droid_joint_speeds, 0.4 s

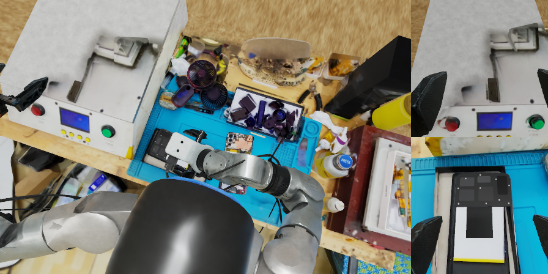R joints -50 -19 58 -33 59 68 -14, 155 103 58, 10 70 -70, 99 -9 4, 82. L joints 58 66 106 -14 -65 70 -47, 163 385 268, 85 0 -53, 0 -100 0, 82. Camera 88 7 702, 18 6 -98, 34 -94 0

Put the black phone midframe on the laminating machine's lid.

[0.03, 0.06, 0.31, 0.28, -0.36, -0.33, 0.18, 0.00, 0.00, 0.00, 0.00, 0.00, 0.00, 0.00, 0.00, 0.00]
